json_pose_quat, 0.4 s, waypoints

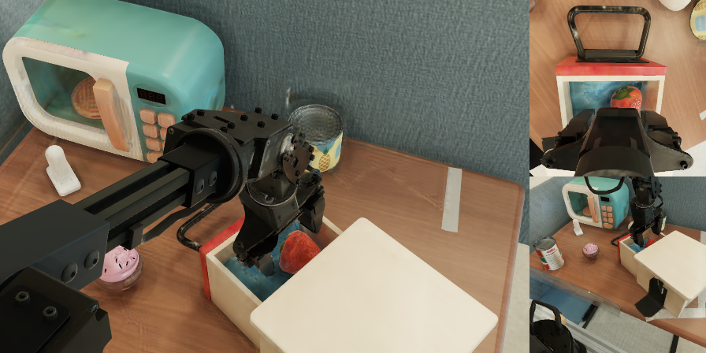R 327 -44 99, 15 -6 -99, 90 -40 16, 48. Camera 10 -153 596, 59 24 -77, 38 -93 0
{"arm": {"position": [0.327, -0.044, 0.099], "rotation": [0.067, 0.836, 0.543, 0.044], "gripper": 0.048}}

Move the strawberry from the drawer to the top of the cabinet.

{"arm": {"position": [0.332, -0.045, 0.084], "rotation": [0.072, 0.837, 0.541, 0.048]}}
